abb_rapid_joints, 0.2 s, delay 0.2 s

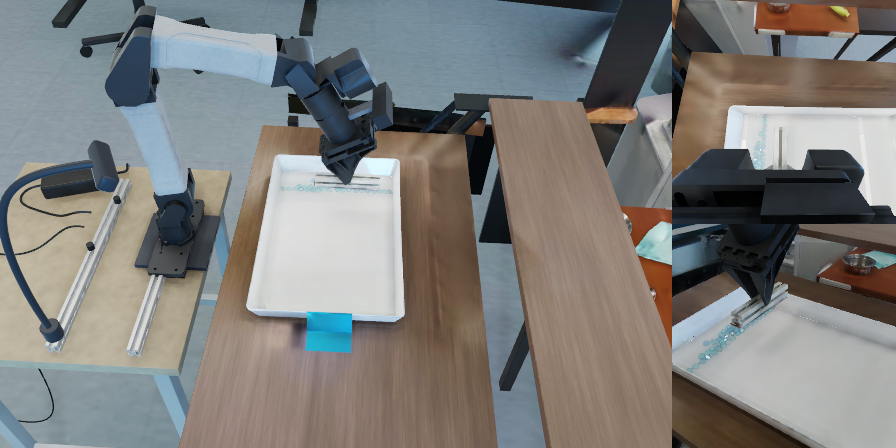R joints 9 86 72 -47 4 8, 329 47 80, 49 0 -87, 0 -100 0, 17. Camera 354 -769 814, -3 68 -73, 100 6 1
MoveAbsJ [9.4,85.7,72.0,-47.5,4.4,8.0], vmax, fine, tool0;
g_MoveTo 16.7;

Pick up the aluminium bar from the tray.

MoveAbsJ [-2.0,82.1,67.5,-46.3,-0.8,-2.0], vmax, fine, tool0;
g_MoveTo 0.0;
